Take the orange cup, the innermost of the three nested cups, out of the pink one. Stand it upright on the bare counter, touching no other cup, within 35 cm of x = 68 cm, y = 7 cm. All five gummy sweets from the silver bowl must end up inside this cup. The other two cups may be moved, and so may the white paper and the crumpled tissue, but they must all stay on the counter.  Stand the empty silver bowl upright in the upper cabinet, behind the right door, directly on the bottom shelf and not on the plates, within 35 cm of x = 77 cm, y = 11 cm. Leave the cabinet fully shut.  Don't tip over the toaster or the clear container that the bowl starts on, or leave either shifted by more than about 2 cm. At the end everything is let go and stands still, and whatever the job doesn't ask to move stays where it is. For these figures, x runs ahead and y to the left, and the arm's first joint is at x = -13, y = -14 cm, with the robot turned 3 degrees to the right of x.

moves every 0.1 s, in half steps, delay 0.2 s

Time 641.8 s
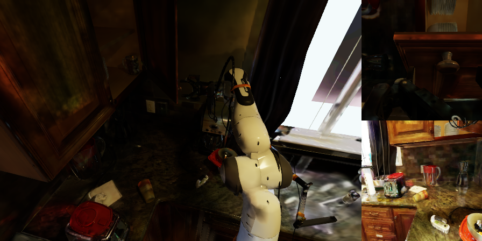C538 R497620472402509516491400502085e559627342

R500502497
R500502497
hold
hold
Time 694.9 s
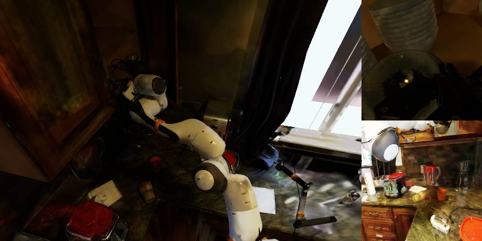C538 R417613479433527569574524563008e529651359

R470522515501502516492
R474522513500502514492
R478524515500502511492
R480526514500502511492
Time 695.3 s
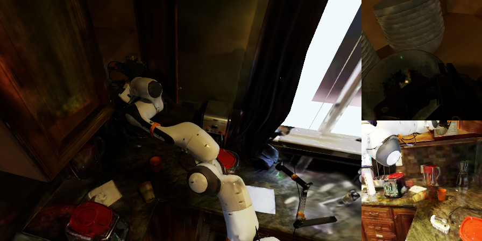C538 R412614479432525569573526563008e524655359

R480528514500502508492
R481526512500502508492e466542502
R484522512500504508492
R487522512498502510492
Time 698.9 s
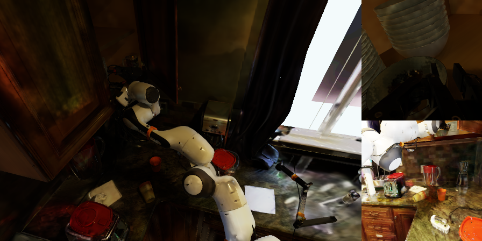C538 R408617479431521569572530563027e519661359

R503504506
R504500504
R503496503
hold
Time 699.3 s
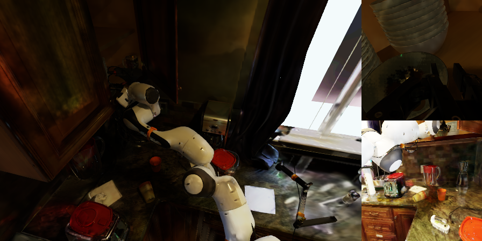C538 R408619480431522569572530562027e519662359

hold
R497498497
hold
hold
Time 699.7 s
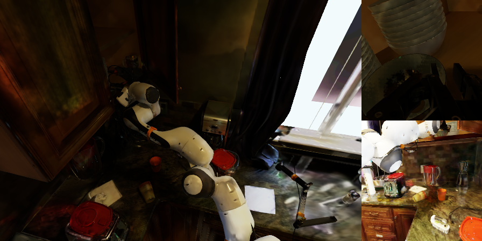C538 R408618480431522570572531562027e518662359

R504486496
R507470490
R522454479
R531444468e575418495
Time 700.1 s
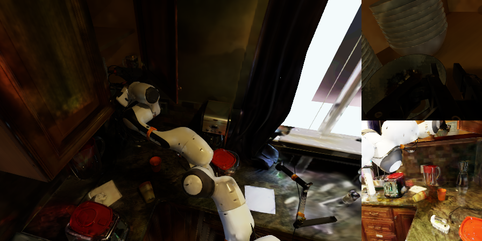C538 R408618480431521570572530562027e519662359

R547448456
R557462449
R561486454495502494500
R551512466493502493500
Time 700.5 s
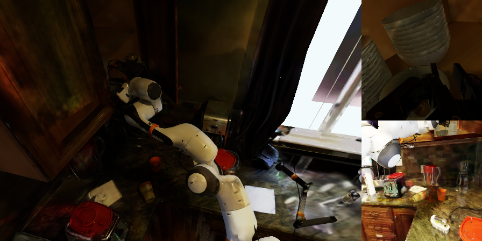C538 R411608476430518569571530563027e524655358

R541524467493502493500
R532524467494500497500
R529520467
R529514470
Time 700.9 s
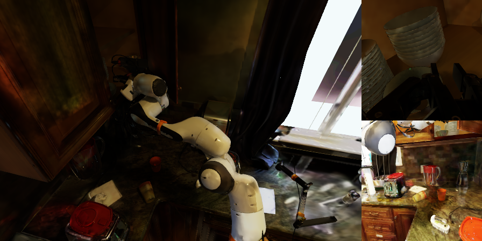C538 R418604473431520570572529563027e536645357

R529512473
R528510474
R528510474
R526510475
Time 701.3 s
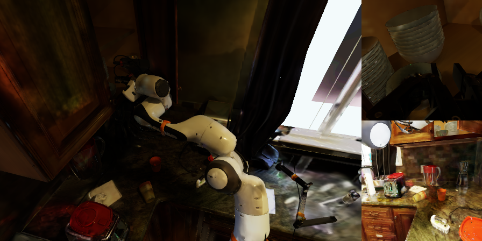C538 R421604470431520570572529563027e541640355

R526512478
R522514482
R517514486e527480485
R513514488e523484489
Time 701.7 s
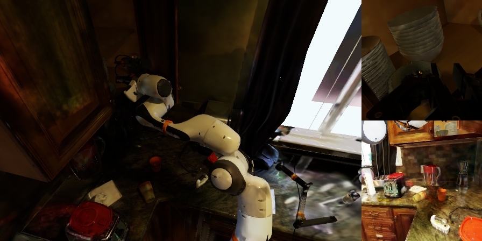C538 R423603468431521569572529563027e544637353

R513514490
R511516495
R510516496
R509514495
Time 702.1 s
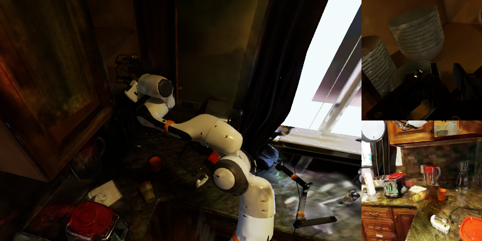C538 R423603467431521569572530563027e545636352

R504510493
R502504493
R500500494
hold
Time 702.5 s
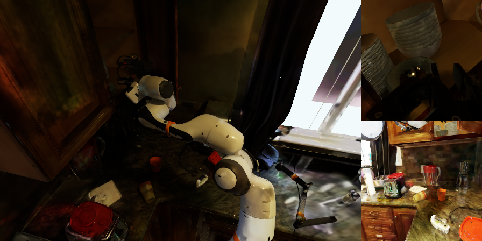C538 R424605467431521569572531562027e547636352

hold
hold
hold
hold
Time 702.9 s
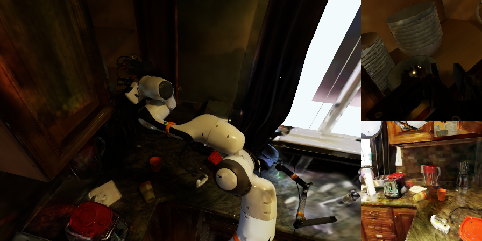C538 R425605466431522569572530562027e547635351

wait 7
R523494487490500504473
R549488473480500511473
R570484461471500513476
R585486450468502513486
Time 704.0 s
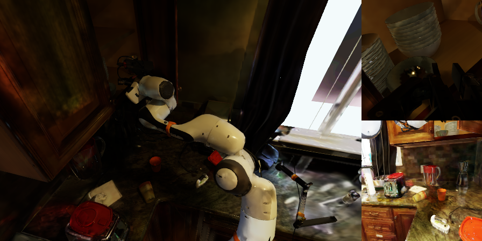C538 R426604466431521569572532562019e549634351

R587494440467502509495
R584504435466502507500
R555516448474502502500
R559516458473502503500
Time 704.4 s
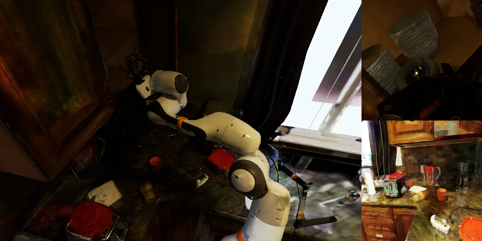C538 R438598461428523566567549556000e559629345

R566514462470502506500
R579502464467500512500
R591492469467500515500
R594488469467498517500
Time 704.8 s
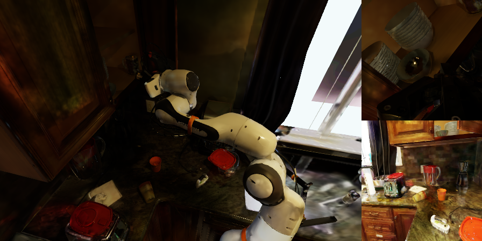C538 R448599456428529564566558548000e568625339

R594484469467496517500
R596482467467494520500
R596480467468494522500
R597478466468494522500
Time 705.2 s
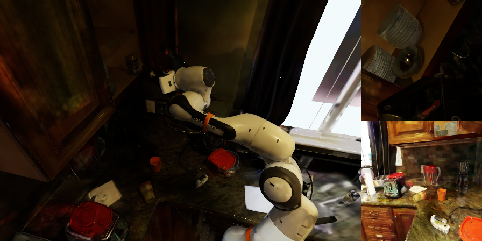C538 R462600455428534561563569536000e579625335

R570478467477494516500
R570478470478494518500
R573480472477494519500
R586480474474496522500
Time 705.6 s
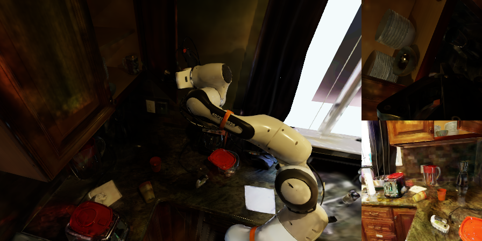C538 R476600454426536557557579524000e590627334

R570478475481496518500
R576478481481496518500
R578480487478496521500
R587480493474498522500
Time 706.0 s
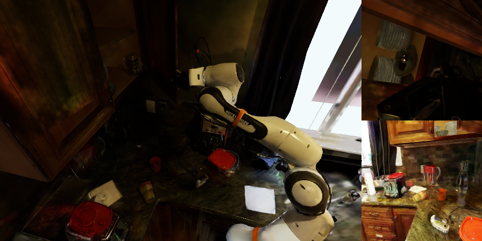C538 R486601454424536554550586513000e597630333

R587482508474500525500
R587482522474500525500
R581484533477502525500
R574482546474502525500
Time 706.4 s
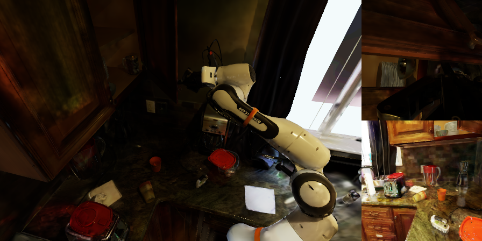C538 R498604457422536551541591500000e603634333

R566476553474502525500
R557470551477500525500
R510470543484498521500
R465476533488496517500e458498540
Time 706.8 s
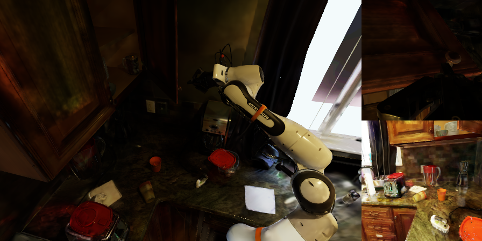C538 R509607466420535549531594484000e605637336

R437480524493496513500e449492537
R420480512498496507500
R418474506
R432470501
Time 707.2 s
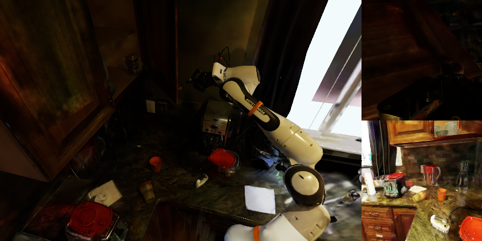C538 R505610471417533545524594476000e602639342

R435466484
R439464470
R443466463
R433470456
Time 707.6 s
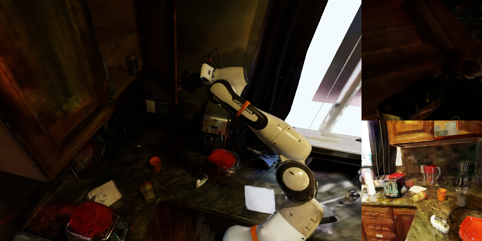C538 R492611471416532545523594476000e596638345

R426472451
R431472456
R425472455
R422472458
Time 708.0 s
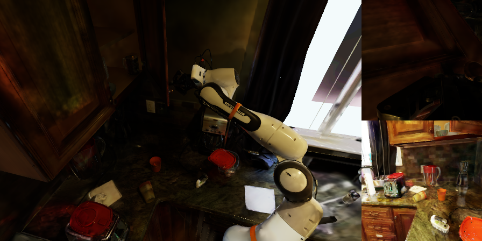C538 R482610466417532545524594476000e593635344

R427472464
R423472468
R419472472
R424472478
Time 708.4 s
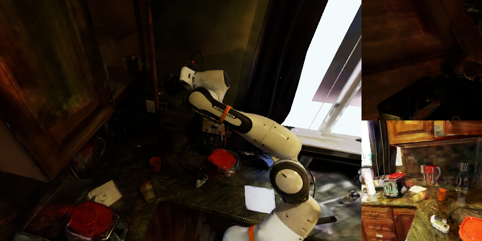C538 R470610460417532545524594476000e588632343

R419472481
R416470483
R424466489
R420460491
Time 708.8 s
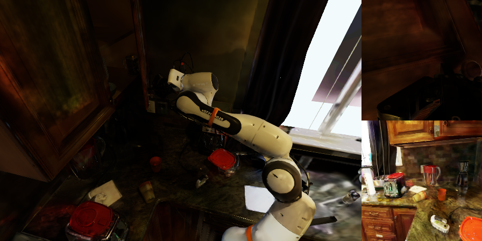C538 R457612456417532545524594476000e581630343

R417458493
R424456495
R419456496
R419458499
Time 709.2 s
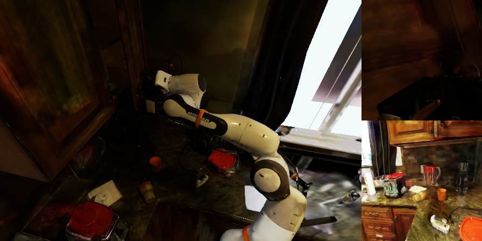C538 R445612455417533545524594476000e572629344

R424458501
R431460502
R443464504
R457468507
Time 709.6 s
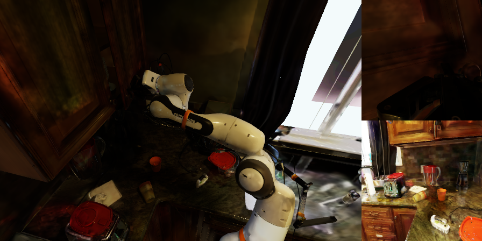C538 R432611455417532545524594476000e562629346

R466472507
R473478506
R477482505
R479486504
